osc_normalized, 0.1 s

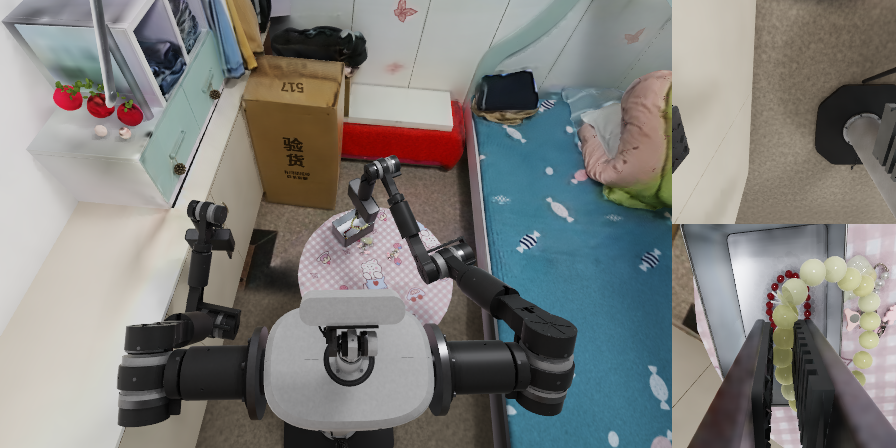R 610 -80 131, 10 5 -99, -88 -46 -12, 8. L 472 434 91, -3 1 -100, -2 -100 -1, 80. Camera -138 34 1293, 52 -2 -85, -2 -100 1

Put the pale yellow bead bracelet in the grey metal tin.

[0.027, 0.033, -0.008, 0.002, -0.008, 0.017, 1.00, 0.000, 0.000, 0.000, 0.000, 0.000, 0.000, -1.00]
